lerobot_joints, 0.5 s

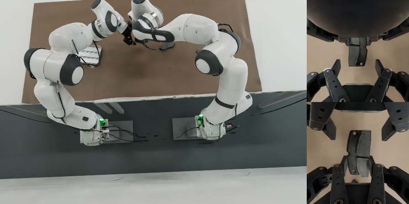R joints 23 27 19 -94 -9 120 -39, 515 28 91, -1 1 -100, 100 -10 -1, 43. L joints -22 12 -6 -119 -39 133 99, 522 79 92, -6 -49 -87, -99 12 0, 76. Camera -177 -17 1162, 24 0 -97, -5 -100 -1
{"right_j1.pos": 23.2, "right_j2.pos": 27.1, "right_j3.pos": 18.8, "right_j4.pos": -93.6, "right_j5.pos": -9.3, "right_j6.pos": 119.6, "right_j7.pos": -38.8, "right_grip.pos": 49, "left_j1.pos": -22.1, "left_j2.pos": 11.9, "left_j3.pos": -5.8, "left_j4.pos": -118.6, "left_j5.pos": -39.0, "left_j6.pos": 132.9, "left_j7.pos": 99.1, "left_grip.pos": 86}

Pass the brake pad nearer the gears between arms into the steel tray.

{"right_j1.pos": 23.7, "right_j2.pos": 28.4, "right_j3.pos": 18.5, "right_j4.pos": -91.9, "right_j5.pos": -10.4, "right_j6.pos": 119.2, "right_j7.pos": -37.8, "right_grip.pos": 3, "left_j1.pos": -22.0, "left_j2.pos": 12.8, "left_j3.pos": -6.2, "left_j4.pos": -117.7, "left_j5.pos": -39.1, "left_j6.pos": 133.5, "left_j7.pos": 98.4, "left_grip.pos": 87}
